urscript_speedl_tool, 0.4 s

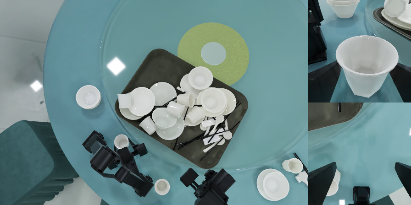R 178 1008 -98, 5 100 6, 70 0 -71, 82. L -152 1131 88, -35 46 81, 92 -1 40, 62. Camera 1147, -1 97 24, 100 1 0

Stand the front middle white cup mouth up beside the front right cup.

speedl(in_tool([0.000, 0.000, 0.000, 0.00, 0.00, 0.00]), a=5) # right
rq_move(12) # right
speedl(in_tool([0.006, 0.002, -0.016, -0.04, -0.09, -0.01]), a=5) # left
rq_move(12) # left
